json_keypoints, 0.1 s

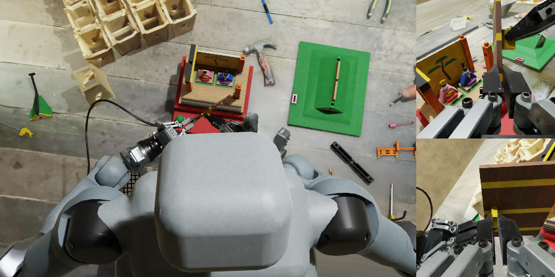R 292 7 283, 59 77 -23, 47 -57 -67, 6. L 293 41 261, 55 -80 -23, -83 -54 -14, 5. Camera 13 18 1544, 17 -1 -99, -3 -100 0
{"right": {"points": [220.6, -85.7, 310.4, 285.6, 14.2, 291.3, 297.9, -0.5, 273.9]}, "left": {"points": [226.2, 137.5, 289.0, 282.3, 34.8, 259.4, 302.9, 48.1, 262.8]}}

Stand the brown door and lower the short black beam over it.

{"right": {"points": [220.6, -85.7, 310.4, 287.0, 12.5, 289.3, 296.5, 1.2, 275.9]}, "left": {"points": [226.3, 137.5, 289.1, 276.9, 31.3, 258.6, 308.4, 51.6, 263.9]}}
